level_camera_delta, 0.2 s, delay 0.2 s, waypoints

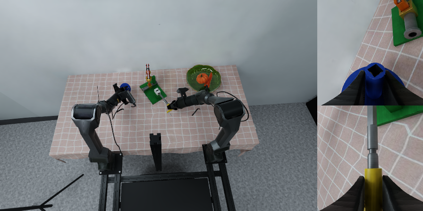R 56 928 473, -71 69 9, 65 61 46, 19. L -222 911 597, 34 44 83, 43 71 -55, 18. Camera 1011, -2 89 46, 100 2 0

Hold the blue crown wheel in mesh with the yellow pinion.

R498504498498501500481 L535510495510520532482
